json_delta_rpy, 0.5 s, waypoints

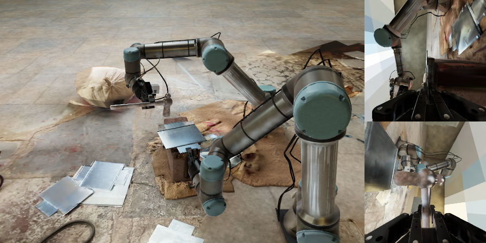R 588 3 331, -41 91 0, -12 -6 99, 22. L 429 135 180, 27 -96 -1, 0 1 -100, 5. Camera 449 1071 908, 1 -85 -53, -100 -1 0

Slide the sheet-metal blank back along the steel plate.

{"right": {"position": {"x": 12.6, "y": 1.0, "z": -43.0}, "grip": 0.00}, "left": {"position": {"x": 0.0, "y": 0.0, "z": -2.1}, "rotation": {"roll": 0.1, "pitch": 0.0, "yaw": -0.2}, "grip": 0.00}}
